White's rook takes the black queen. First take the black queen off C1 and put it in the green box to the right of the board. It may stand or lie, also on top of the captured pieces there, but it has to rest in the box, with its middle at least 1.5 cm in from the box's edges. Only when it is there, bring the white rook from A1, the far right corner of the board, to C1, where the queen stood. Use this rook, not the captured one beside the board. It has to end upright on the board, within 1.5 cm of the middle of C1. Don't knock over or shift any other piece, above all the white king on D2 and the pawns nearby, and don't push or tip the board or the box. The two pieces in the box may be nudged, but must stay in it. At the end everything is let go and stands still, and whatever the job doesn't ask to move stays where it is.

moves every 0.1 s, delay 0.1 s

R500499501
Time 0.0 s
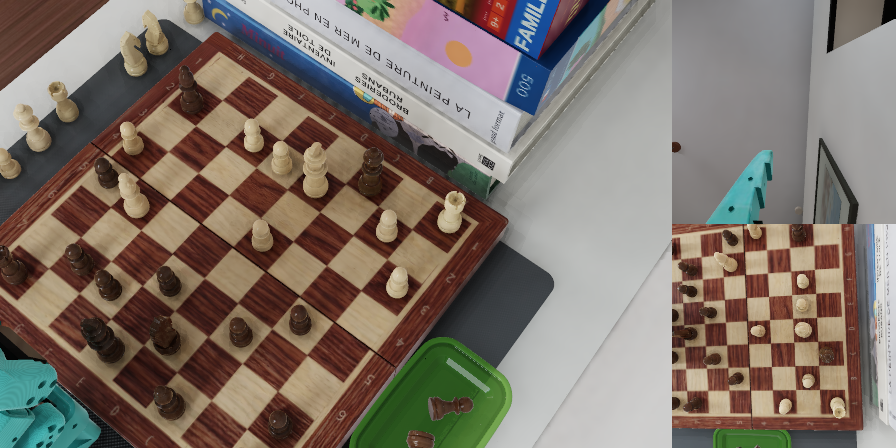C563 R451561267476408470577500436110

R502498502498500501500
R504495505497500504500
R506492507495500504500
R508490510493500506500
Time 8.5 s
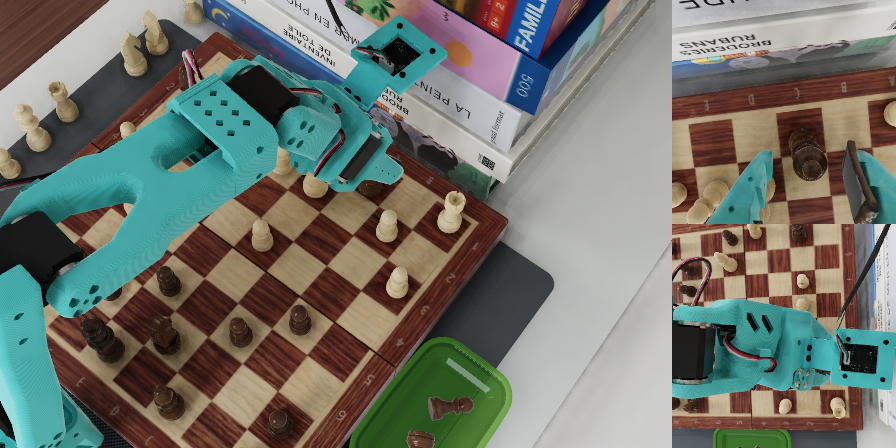C563 R509624325537585538571500429024

R500501499
R501502498
R502501498500501500500
R503501497
R503501497500501500500
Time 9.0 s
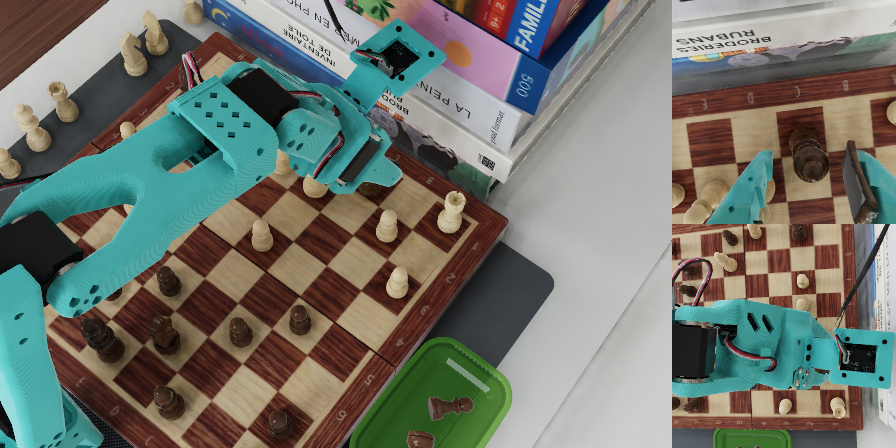C563 R508624325537585537571500429024

R503501497
R503501497500502500500
R502500498
R501500499
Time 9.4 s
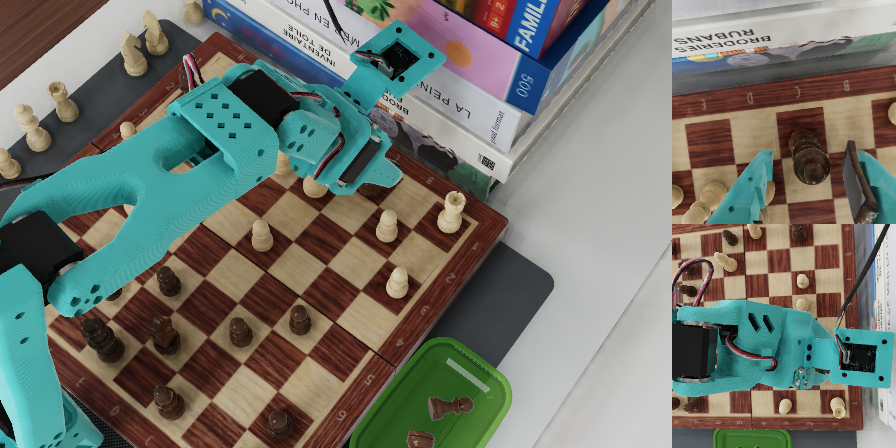C563 R508625325537585537571501429024

R501500499
R501500499
R501500499
R501500499
R501500499
R501500499
R502500499
R501500499
R502499499
R502499499
R501499499
R501499499
R502499499
R502499499
R501499499
R502499499
R502499499
R502499499
R502499499
R502499499
R502499499
R502499499
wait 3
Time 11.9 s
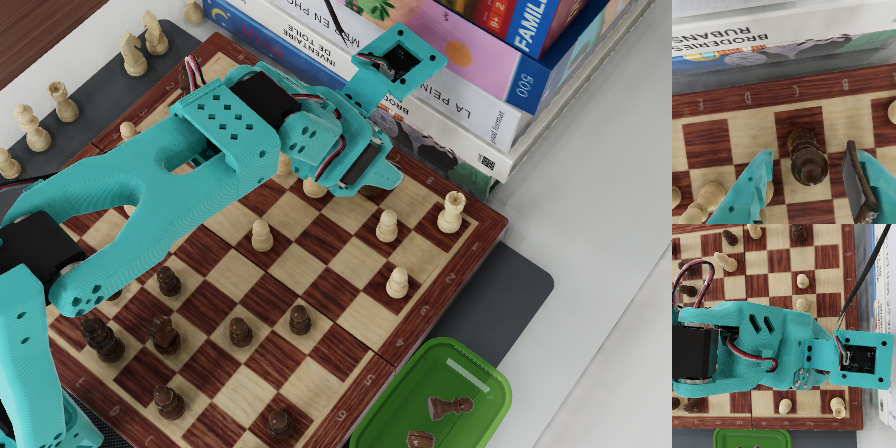C563 R509625325537585537570501429024

hold
R501500499
R501500498
R501500498500501500495
R500500499500500500495
R500500500
hold
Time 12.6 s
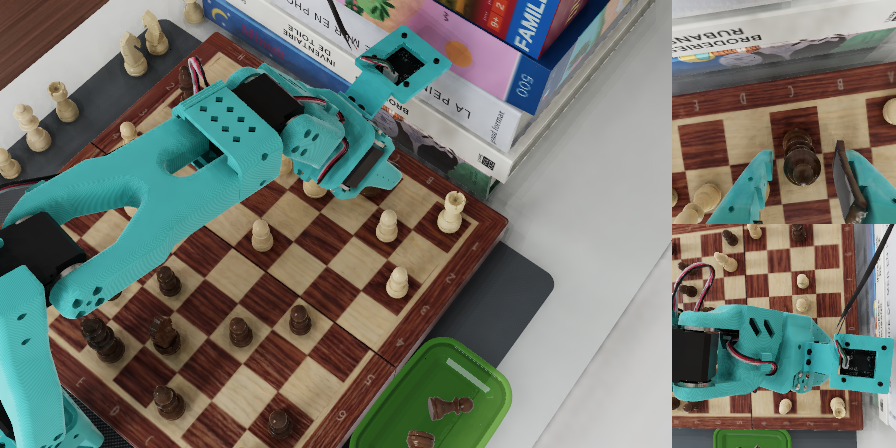C563 R509625324537585537570501428020

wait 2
R500499500500500500495
R500500500500500500495
R500500500500500500493
R500499500500500500494
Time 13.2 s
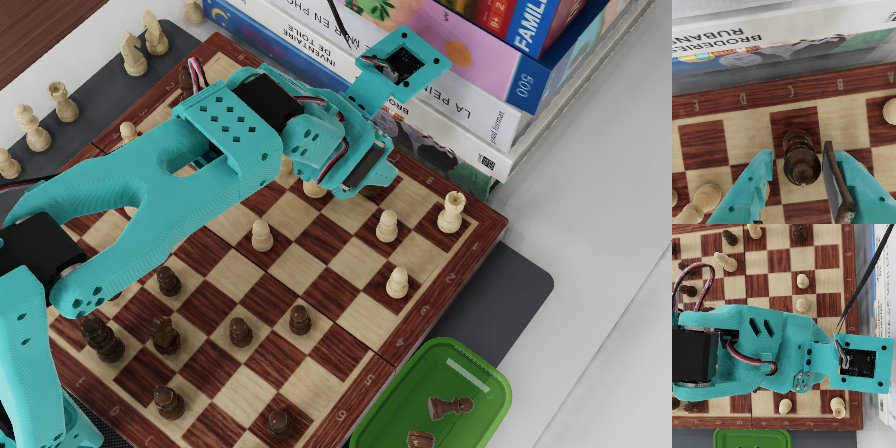C563 R509625324537585537570501428015

R500499500500500500494
R500499500500500500495
R500500500500500500495
R500495500500500500507
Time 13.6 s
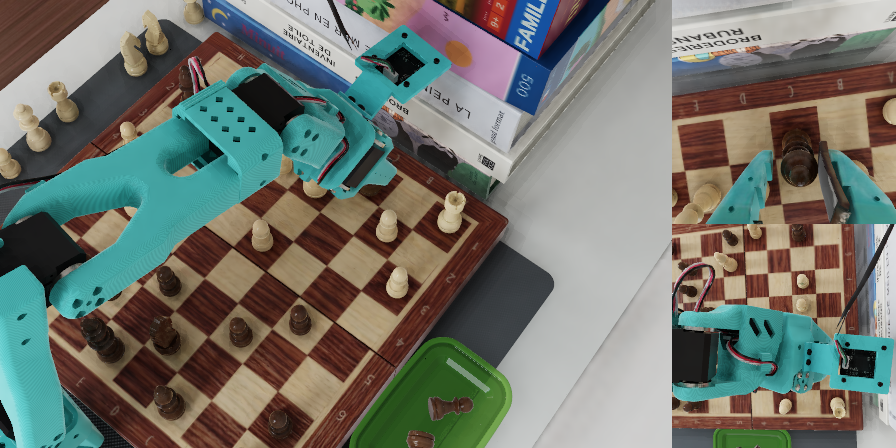C563 R509625324537585537570501428014

R500489500
R501477498
R501468497
R503463491501503499500
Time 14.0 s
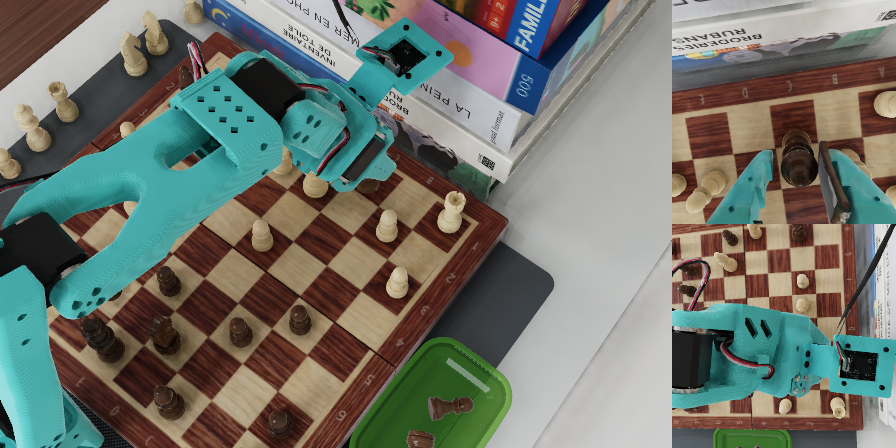C563 R509621323535587535569501428014

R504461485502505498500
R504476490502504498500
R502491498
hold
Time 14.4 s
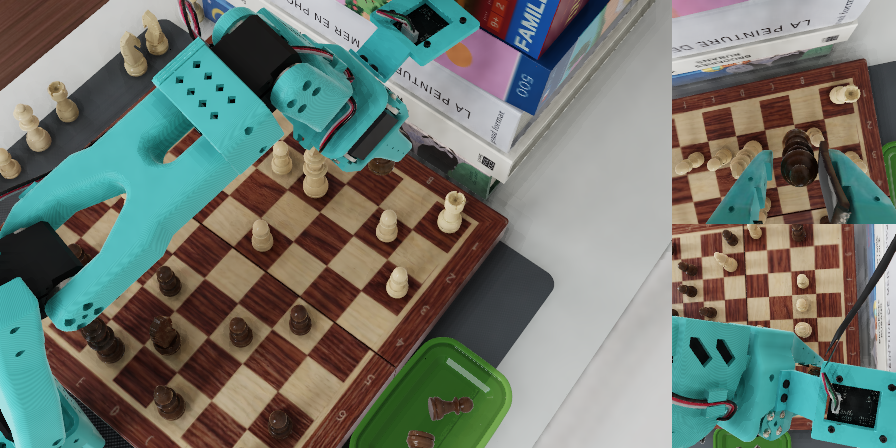C563 R510609320539585535565501424014

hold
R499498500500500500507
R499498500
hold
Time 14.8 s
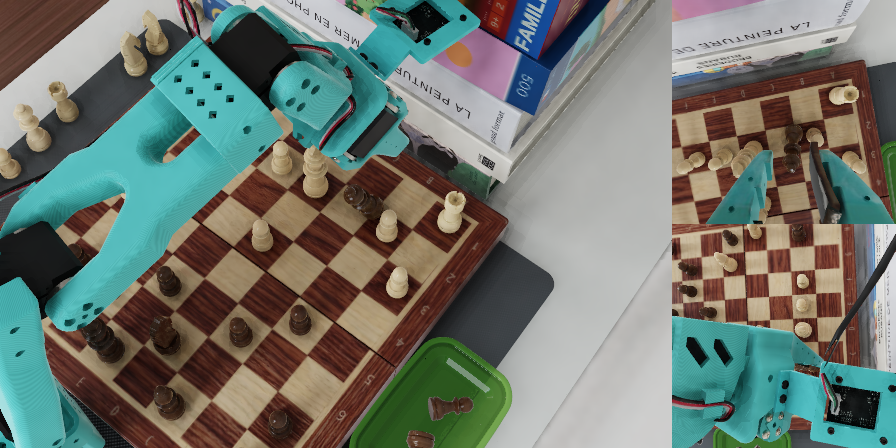C563 R510609320539585535565501424010

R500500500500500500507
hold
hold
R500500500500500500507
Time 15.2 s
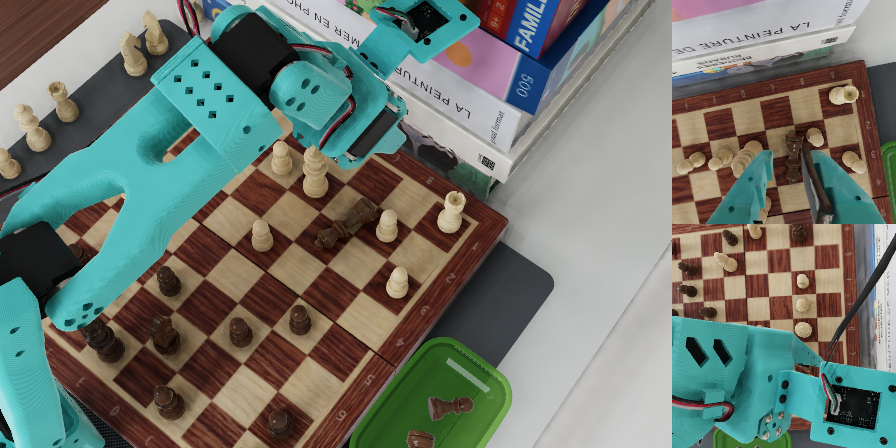C563 R510609320539585535565501424007

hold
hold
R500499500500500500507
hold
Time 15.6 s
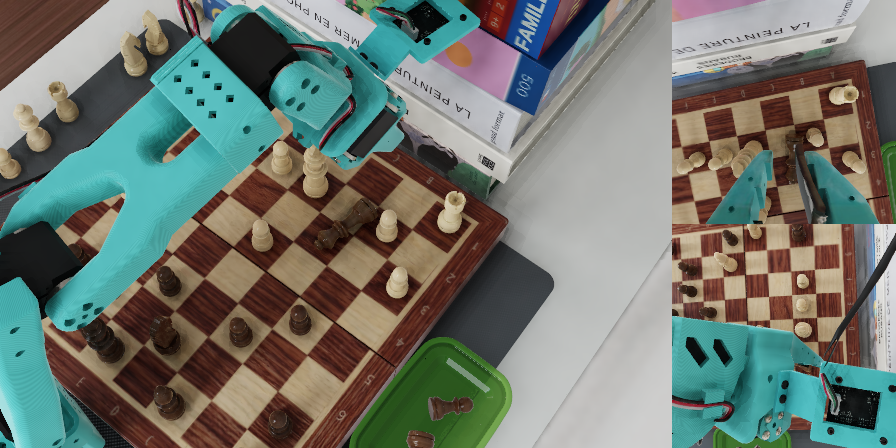C563 R510609320539585535565501424005

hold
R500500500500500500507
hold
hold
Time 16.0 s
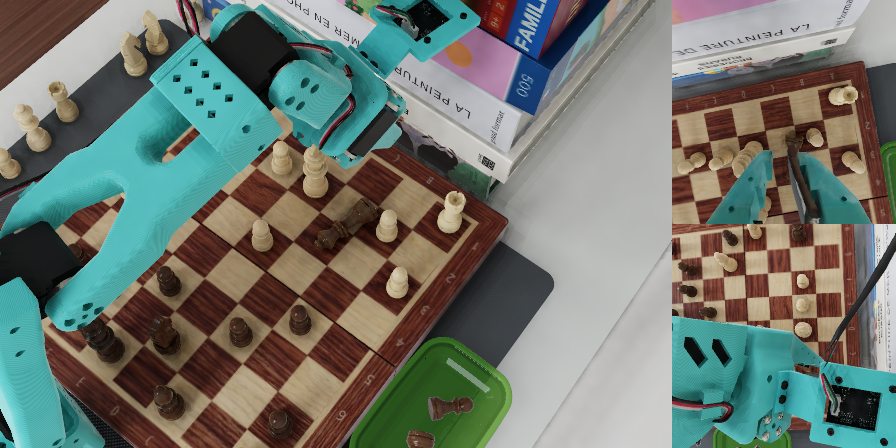C563 R510609320539585535565501424001

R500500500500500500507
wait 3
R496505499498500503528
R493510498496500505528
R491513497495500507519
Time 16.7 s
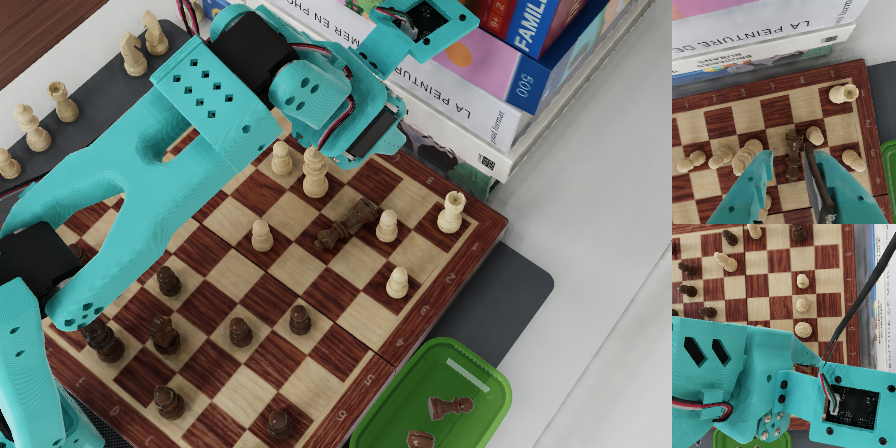C563 R510609319539586534565501424016

R492513497496501506500
R492513497496501506500
R491513497495500507500
R490514498495500507500
